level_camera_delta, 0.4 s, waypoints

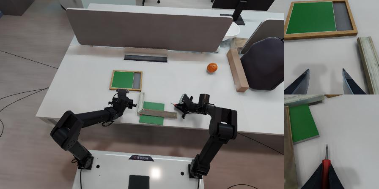R 249 910 477, -73 55 41, 49 0 87, 14. L -104 863 495, 10 62 78, 99 -1 -12, 54. Camera 934, 1 85 53, 100 -1 0

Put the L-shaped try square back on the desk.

R500513502501500501486 L592509484480497503501
